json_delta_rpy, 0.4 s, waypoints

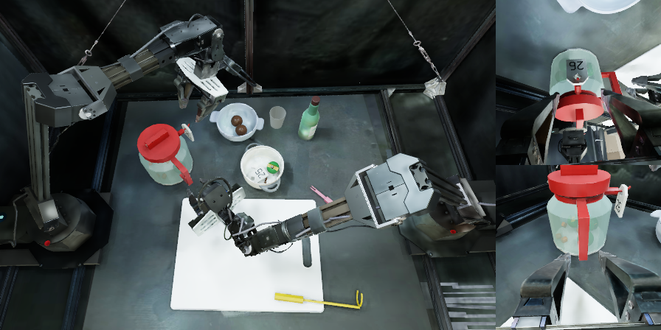R 78 141 75, 74 64 -21, 66 -75 0, 34. L 254 151 155, -28 31 -91, -75 -66 1, 51. Camera -223 11 811, 44 0 -90, -3 -100 -1

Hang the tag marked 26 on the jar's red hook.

{"right": {"position": {"x": 0.0, "y": -0.1, "z": -0.1}, "grip": 0.53}, "left": {"position": {"x": 1.8, "y": -1.7, "z": 5.0}, "rotation": {"roll": -0.6, "pitch": -0.6, "yaw": 0.7}}}
